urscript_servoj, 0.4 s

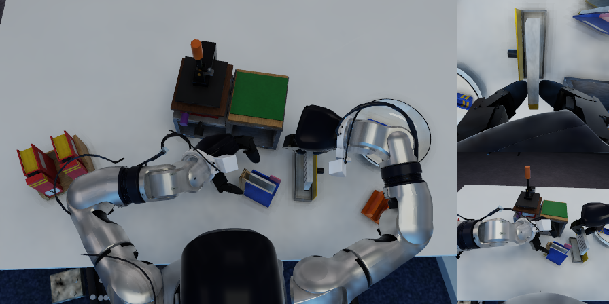R joints -54 -72 40 19 -15 -67 24, 287 -176 110, 6 -8 -99, 10 99 -8, 11, tips -12 76 126, -12 95 125, -49 43 59. L joints -71 43 -57 -34 -64 61 26, 233 -43 111, -36 -63 -69, 87 -49 -1, 62, tips 12 46 128, 13 119 136, 46 40 57. Camera 1 0 849, 36 -1 -93, -2 -100 0
servoj([-0.9456, -1.2616, 0.7054, 0.3367, -0.2647, -1.1642, 0.4107]) # right
rq_move(226) # right
set_thumb([-0.012, 0.076, 0.126]) # right
set_index([-0.012, 0.095, 0.125]) # right
set_middle([-0.049, 0.043, 0.059]) # right
servoj([-1.2334, 0.7472, -1.0024, -0.5901, -1.1216, 1.0592, 0.4526]) # left
rq_move(93) # left
set_thumb([0.012, 0.046, 0.128]) # left
set_index([0.013, 0.119, 0.136]) # left
set_middle([0.046, 0.040, 0.057]) # left

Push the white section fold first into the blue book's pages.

servoj([-0.8452, -1.2325, 0.6438, 0.3169, -0.4185, -1.1309, 0.2999]) # right
rq_move(255) # right
set_thumb([-0.012, 0.076, 0.127]) # right
servoj([-1.2108, 0.6723, -1.0236, -0.5763, -1.1199, 1.0811, 0.5346]) # left
rq_move(102) # left
